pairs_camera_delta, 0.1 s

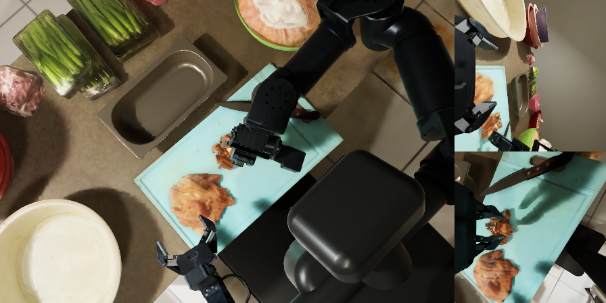R 33 -1 956, -14 11 98, -33 93 -15, 40. L -120 173 857, -53 -76 37, 84 -54 10, 107. Camera 1012, 0 -16 -99

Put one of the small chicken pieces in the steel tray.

R: position x=+8 y=+6 z=+15 rotation rx=-0.4 ry=+0.3 rz=+0.0 grip=+1
